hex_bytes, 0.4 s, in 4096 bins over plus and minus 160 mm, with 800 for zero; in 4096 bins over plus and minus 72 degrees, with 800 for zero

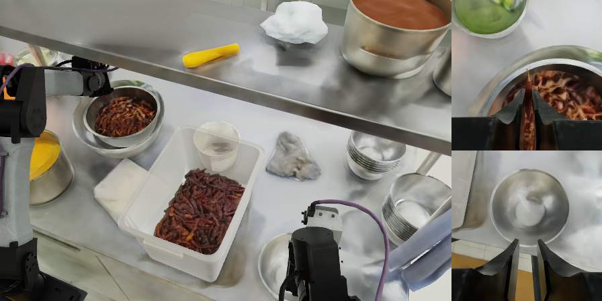R 149 665 245, 11 68 72, 99 0 -16, 21. L -388 731 838, -18 57 80, 97 -2 24, 8. Camera 872, 0 78 63, 100 0 0

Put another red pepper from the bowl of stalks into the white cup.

800800800800800800BE28AC8A880C7AC83C831F0A
